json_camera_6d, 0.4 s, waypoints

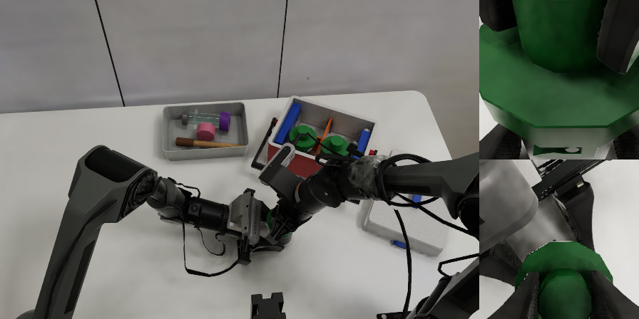R 82 109 936, -28 35 89, 59 -67 45, 28. L 79 154 1000, 91 29 30, -7 82 -57, 53. Camera 919, 0 -59 -81
{"right": {"position": [0.082, 0.109, 0.936], "rotation": [-0.757, -0.653, 0.018, 0.590, -0.672, 0.449], "gripper": 0.028}, "left": {"position": [0.079, 0.154, 1.000], "rotation": [0.416, -0.497, -0.761, -0.073, 0.817, -0.573], "gripper": 0.053}}

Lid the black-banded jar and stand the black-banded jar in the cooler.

{"right": {"position": [0.082, 0.110, 0.939], "rotation": [-0.734, -0.678, 0.032, 0.617, -0.646, 0.449], "gripper": 0.000}, "left": {"position": [0.079, 0.155, 1.001], "rotation": [0.406, -0.511, -0.758, -0.068, 0.810, -0.582], "gripper": 0.072}}
